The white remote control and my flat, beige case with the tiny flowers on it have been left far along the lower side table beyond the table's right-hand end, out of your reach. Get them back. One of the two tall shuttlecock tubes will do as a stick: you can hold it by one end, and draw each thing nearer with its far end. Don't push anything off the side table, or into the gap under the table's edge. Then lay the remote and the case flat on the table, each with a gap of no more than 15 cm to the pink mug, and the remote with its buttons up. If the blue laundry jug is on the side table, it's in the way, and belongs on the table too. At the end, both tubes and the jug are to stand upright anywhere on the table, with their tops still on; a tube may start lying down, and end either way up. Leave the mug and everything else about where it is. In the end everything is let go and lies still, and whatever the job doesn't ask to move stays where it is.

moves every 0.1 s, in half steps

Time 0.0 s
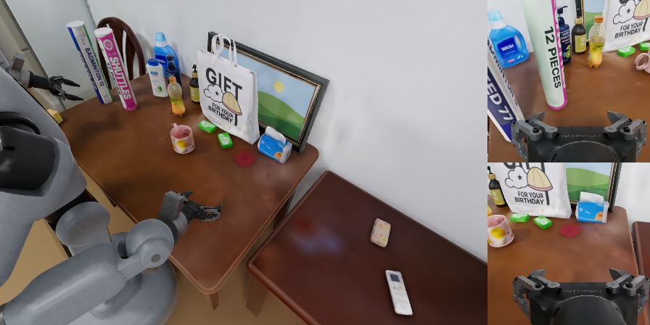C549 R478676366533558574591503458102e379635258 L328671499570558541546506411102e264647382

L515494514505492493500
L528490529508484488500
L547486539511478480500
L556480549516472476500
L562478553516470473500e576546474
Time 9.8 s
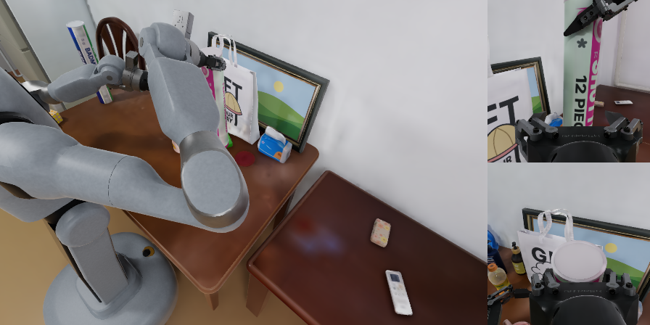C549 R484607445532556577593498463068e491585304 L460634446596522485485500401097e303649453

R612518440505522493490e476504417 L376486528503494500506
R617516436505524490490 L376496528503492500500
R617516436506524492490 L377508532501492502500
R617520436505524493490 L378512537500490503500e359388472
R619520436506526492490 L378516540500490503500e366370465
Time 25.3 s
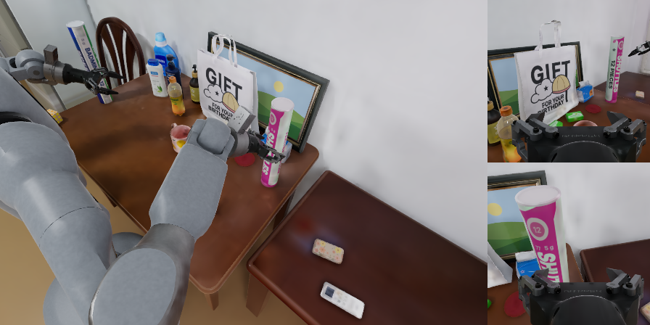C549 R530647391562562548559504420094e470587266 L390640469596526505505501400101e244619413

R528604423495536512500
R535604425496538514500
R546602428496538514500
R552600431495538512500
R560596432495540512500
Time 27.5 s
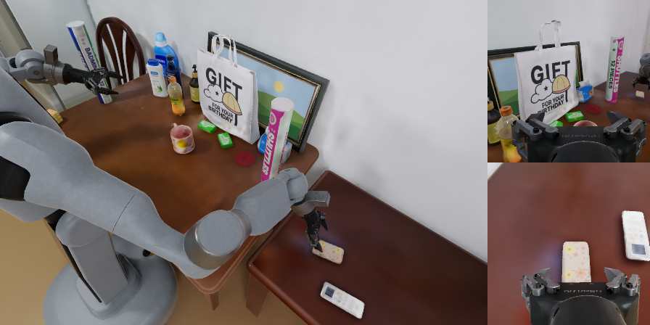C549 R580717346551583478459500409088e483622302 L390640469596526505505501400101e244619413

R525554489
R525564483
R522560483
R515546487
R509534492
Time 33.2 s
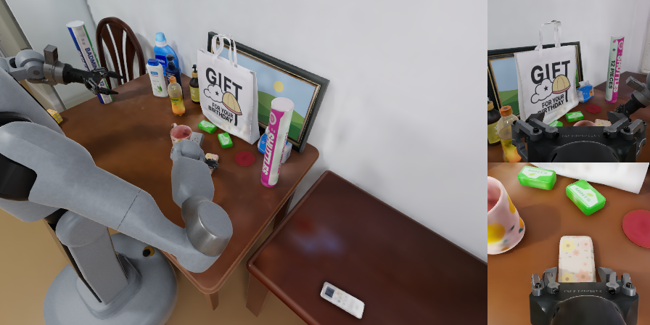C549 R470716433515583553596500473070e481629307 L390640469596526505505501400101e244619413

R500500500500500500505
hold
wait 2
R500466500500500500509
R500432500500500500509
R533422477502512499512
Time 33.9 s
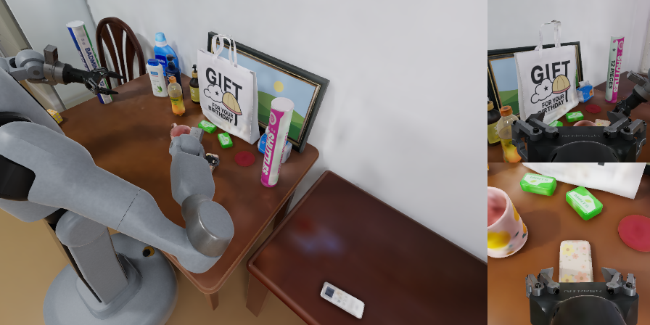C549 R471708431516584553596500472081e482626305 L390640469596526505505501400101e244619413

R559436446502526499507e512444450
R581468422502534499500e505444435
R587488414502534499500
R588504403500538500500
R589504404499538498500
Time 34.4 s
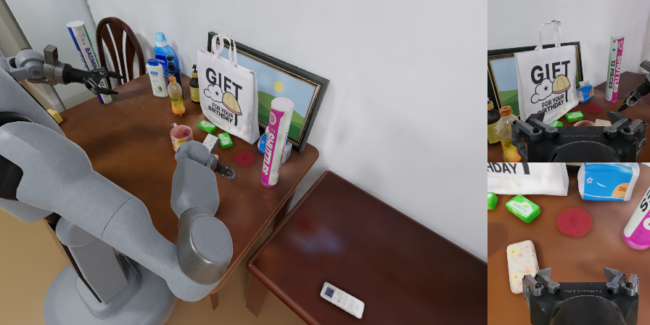C549 R492702411532583546582500443086e481614290 L390640469596526505505501400101e244619413

R586506404497538500500
R588506403500538500500
R589508401500538500500
R589510399499540498500
R589508401499540498500e481482463
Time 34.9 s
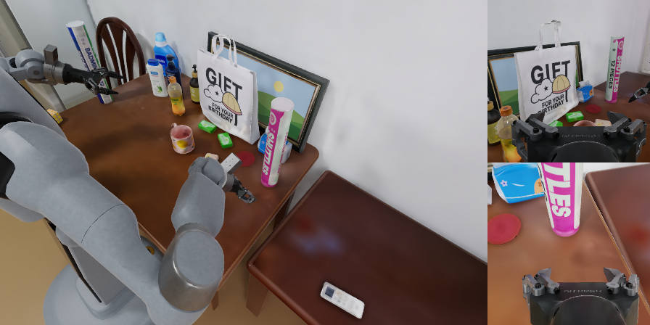C549 R514704387546583533557501418086e478605279 L390640469596526505505501400101e244619413

R586510401497540500500e482484468
R589510399499540498500
R591508400499540498500
R591508397500540500500
R591508400500540500500
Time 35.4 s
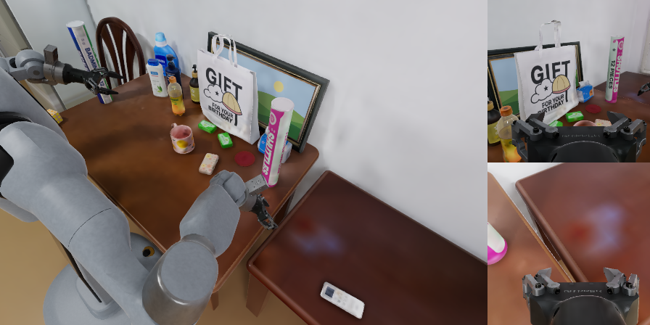C549 R536706362554583514525501403086e475601273 L390640469596526505505501400101e244619413

R591512397499538498500
R589512399499538498500
R587516396499540498500e493514495
R588516397499540498500e494524500
R581522395500540500500
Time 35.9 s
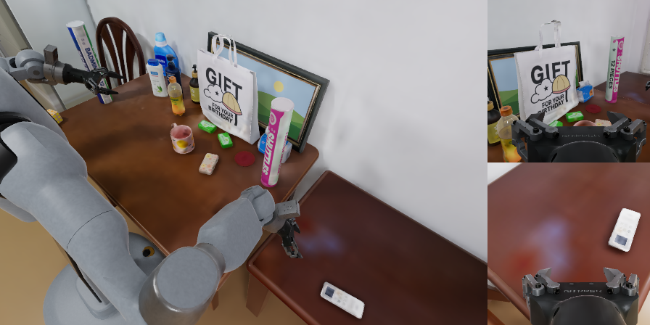C549 R557710337556583495490501401086e474603273 L390640469596526505505501400101e244619413

R583522394500540500500
R584522395499540498500
R585522397499542498500
R584522398500542500500
R582520397500540500500
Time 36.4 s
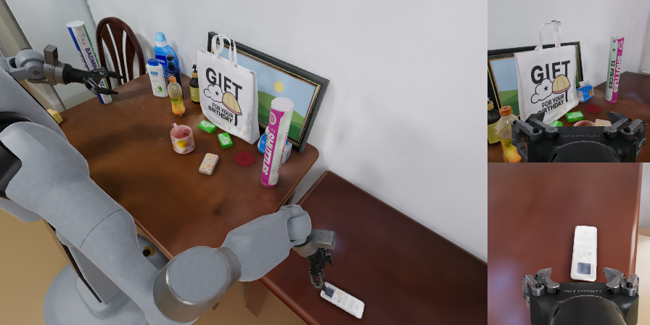C549 R578716311550583476456500410086e476611278 L390640469596526505505501400101e244619413

R550512435500524500500e501544528
R517504477500508500500e495524510
R497506500
R497504500
hold
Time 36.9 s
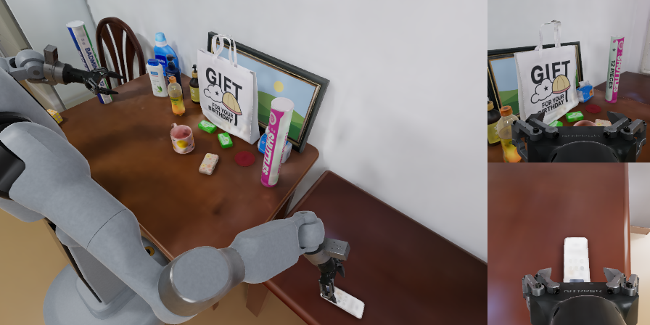C549 R582716306549583472450500413086e476617282 L390640469596526505505501400101e244619413

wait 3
R511528491
R521554484
R521564482
R521558484
R514542488
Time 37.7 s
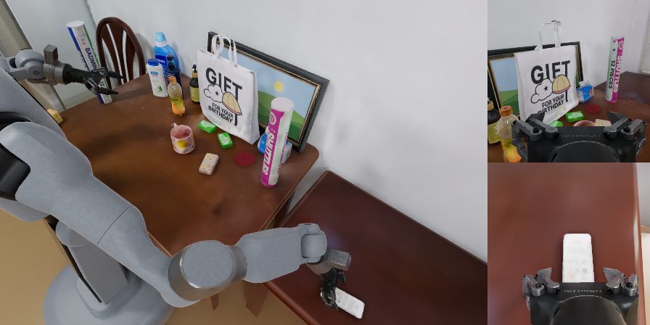C549 R587729303549583473450500413086e477624289 L390640469596526505505501400101e244619413

R506532492
R505514496
R502504499
R504498502
R503498500
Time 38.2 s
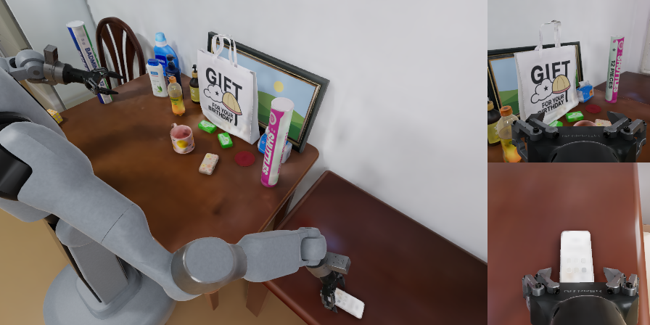C549 R587732302548583472450500414086e477626292 L390640469596526505505501400101e244619413

hold
hold
hold
R501498502500500500460
R501498502500500500460
R500500500500500500460
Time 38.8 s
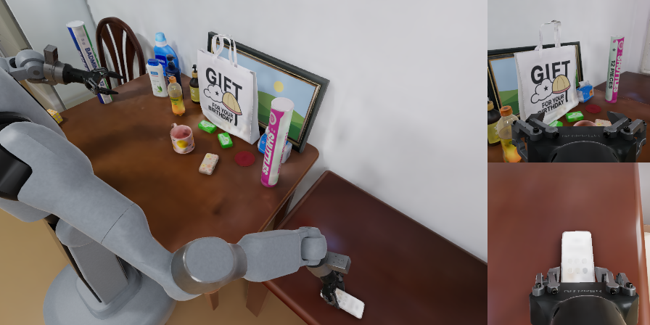C549 R587732303549583472450500414055e477626292 L390640469596526505505501400101e244619413

R500500500500500500460
R500500500500500500460
R500500500500500500460
R500500500500500500460
R494466500
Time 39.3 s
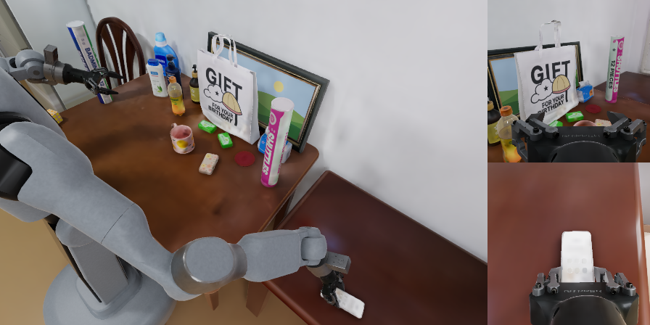C549 R587731303548583472450500413053e477624291 L390640469596526505505501400101e244619413

R487432501
R485394505
R479378513
R453392541502486499490
R430414563502476499490
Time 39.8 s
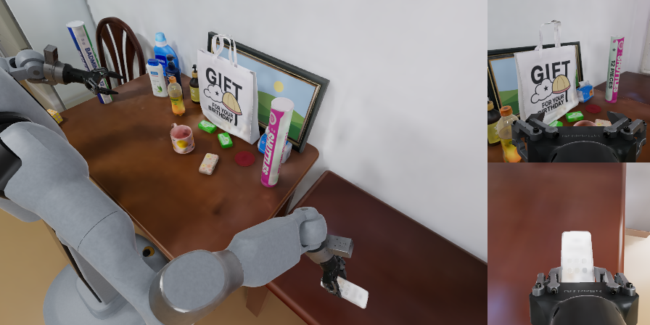C549 R579706306550583475454501411053e475608276 L390640469596526505505501400101e244619413

R406458584498466501490e480440449
R400486595500462500490e483456465
R394504597501462502490
R397502595498462501490
R398500596500464500490
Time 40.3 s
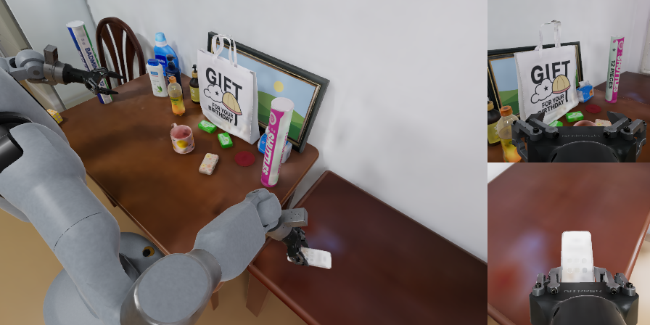C549 R555703329556583491484500401053e472597268 L390640469596526505505501400101e244619413

R395502596501464502490
R397502595501462502490
R398502593500462500490
R396502593500464500490
R393502593500464503490
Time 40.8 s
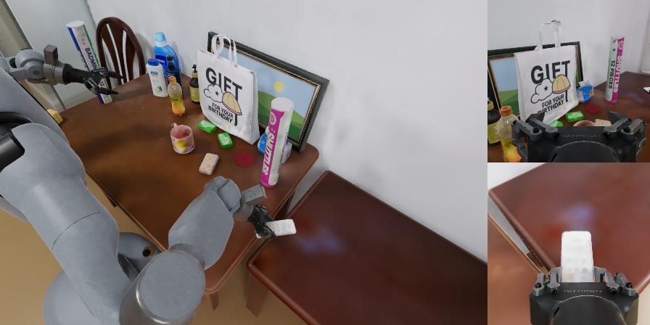C549 R530703353556582510518500402053e471597268 L390640469596526505505501400101e244619413

R393500593500464503490
R396496593501466502490
R394494595501466502490e490560506
R396490593501464502490e487568509
R394492592503464503490
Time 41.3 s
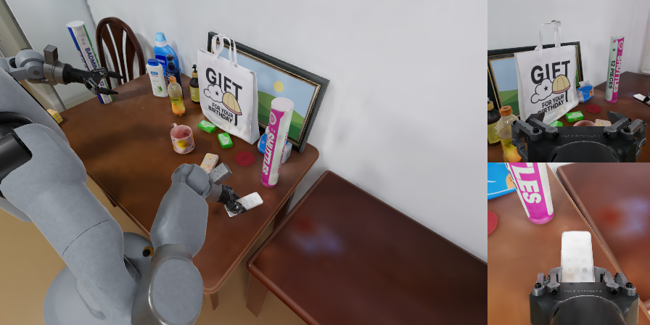C549 R504702376549583526549499413053e470610270 L390640469596526505505501400101e244619413

R397490592501466502490
R394490592501466502490
R391488592504464502490
R389492583503464500490
R387494577501464502490e487568540
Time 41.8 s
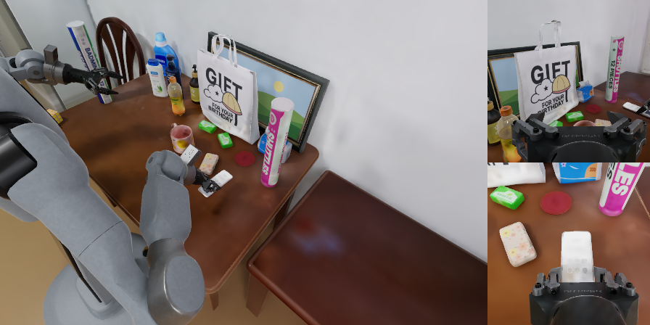C549 R477700397538583541574499433053e468626278 L390640469596526505505501400101e244619413

R377498569501464502490
R378500561501464502490
R370506552500464503490
R373506549501464502490
R389522540501470502490e508526549
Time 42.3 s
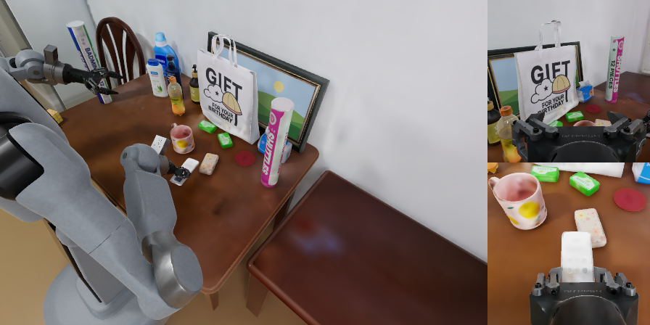C549 R446702411523583551592500460053e465640289 L390640469596526505505501400101e244619413

R407536533501476502490e512516548
R452550518500486500490
R481560506
R504554499
R499544496e517490514
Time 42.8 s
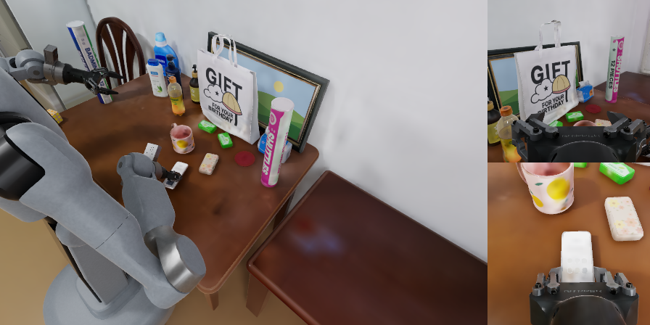C549 R437714414518583553595500468053e466643294 L390640469596526505505501400101e244619413

R500522500e520488514
R503506500
hold
hold
hold
R502502499500500500521
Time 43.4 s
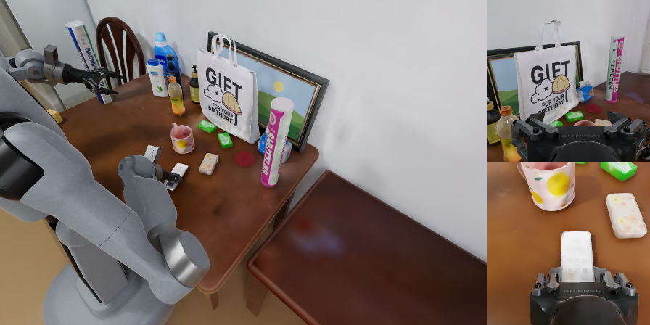C549 R437715414518583553595500468054e468641296 L390640469596526505505501400101e244619413

R502500499500500500521
R500500500500500500518
R501500502500500500506
hold
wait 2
R500468500500500500510
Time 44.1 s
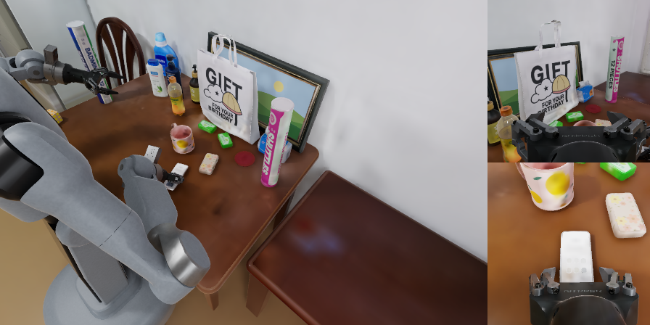C549 R437715414518583552595500468074e468640296 L390640469596526505505501400101e244619413

R499436498500500500510
R494400487503500500517
R488388468503500500513e529456488
R481384450503498497517e533444480
R477388440503498497512
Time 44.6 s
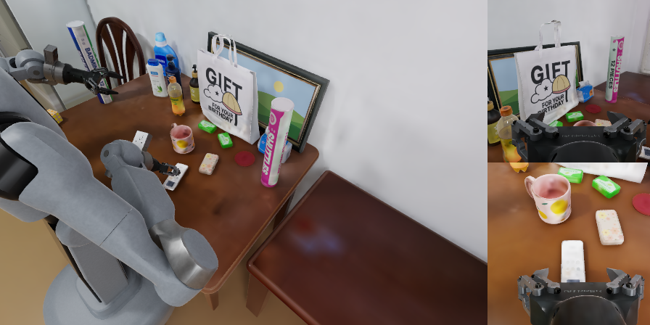C549 R434691405518583552595500467097e473633293 L390640469596526505505501400101e244619413

R479434463501498502507
R493474492
R503496500
hold
hold
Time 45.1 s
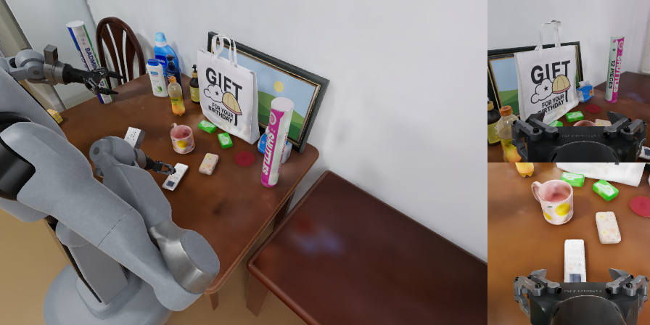C549 R433685403517583553595501468101e474629290 L390640469596526505505501400101e244619413

hold
hold
hold
hold
hold
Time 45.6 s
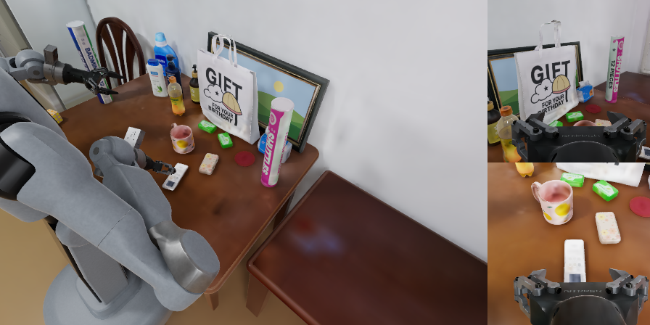C549 R433685403517583553595500468101e474629290 L390640469596526505505501400101e244619413

hold
hold
hold
hold
hold
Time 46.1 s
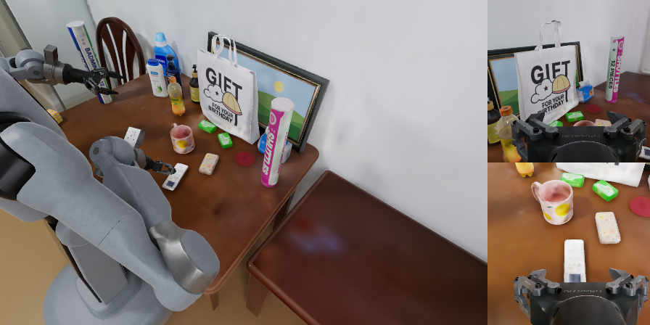C549 R433685403517583553595500468101e474629290 L390640469596526505505501400101e244619413

done
